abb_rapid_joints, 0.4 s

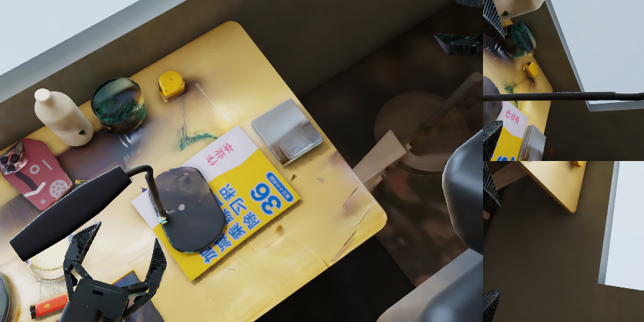R joints 14 -7 -41 -111 13 27 68, 380 -441 163, 76 31 -57, 37 -93 -1, 95. L joints 26 23 20 -95 13 -18 -59, 363 273 177, 66 -72 -24, -75 -64 -14, 95. Camera 137 202 954, 26 -18 -95, -56 -83 0
T_ROB_R: MoveAbsJ [14.4,-7.0,-41.2,-110.7,13.3,27.4,67.7], vmax, fine, tool0;
T_ROB_R: g_MoveTo 94.6;
T_ROB_L: MoveAbsJ [25.8,22.5,19.6,-95.4,13.2,-18.1,-59.4], vmax, fine, tool0;
T_ROB_L: g_MoveTo 94.6;

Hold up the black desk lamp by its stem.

T_ROB_L: MoveAbsJ [28.5,23.4,10.3,-93.1,24.0,-28.9,-52.0], vmax, fine, tool0;
